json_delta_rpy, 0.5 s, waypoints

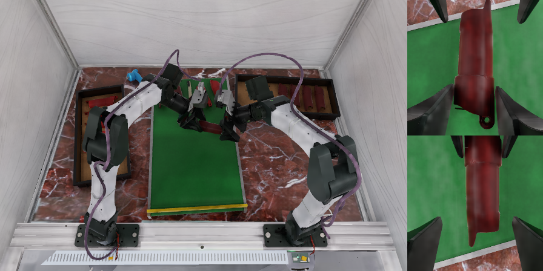R 334 -77 135, 16 75 -64, 97 -22 -2, 73. L 359 -1 125, -22 -84 -49, -97 25 1, 41. Camera -182 6 952, 51 -1 -86, 0 -100 1

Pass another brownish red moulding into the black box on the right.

{"right": {"position": {"x": 5.7, "y": 1.7, "z": -9.3}, "rotation": {"roll": -1.0, "pitch": -0.1, "yaw": -0.8}}, "left": {"position": {"x": 1.8, "y": -1.4, "z": 4.2}, "rotation": {"roll": -1.3, "pitch": -0.3, "yaw": 0.0}, "grip": 0.18}}
